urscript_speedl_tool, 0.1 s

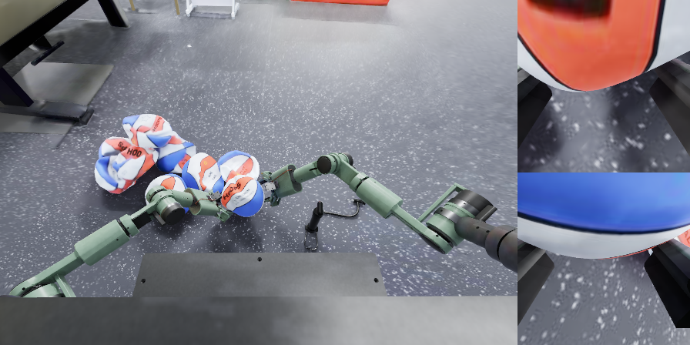R 14 828 506, -54 81 22, -27 -42 87, 59. L -131 853 454, 44 83 34, 57 4 -82, 60. Base. Camera 927, 0 81 59, 100 0 0

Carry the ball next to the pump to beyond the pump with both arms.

speedl(in_tool([0.002, 0.003, -0.002, 0.00, 0.00, 0.00]), a=5) # right
rq_move(57) # right
speedl(in_tool([0.000, 0.000, 0.000, 0.00, 0.00, 0.00]), a=5) # left
rq_move(55) # left
set_base([0.000, 0.000, 0.00])
